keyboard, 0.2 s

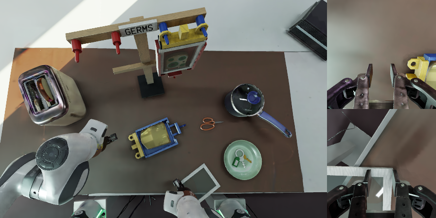R 107 747 -285, 4 100 -5, -58 6 81, 36. L -247 670 -53, 0 100 0, 92 0 39, 36. Camera 763, 2 99 15, 100 -2 0

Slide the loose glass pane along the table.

R> d1 s2 q1 x1 L> x1
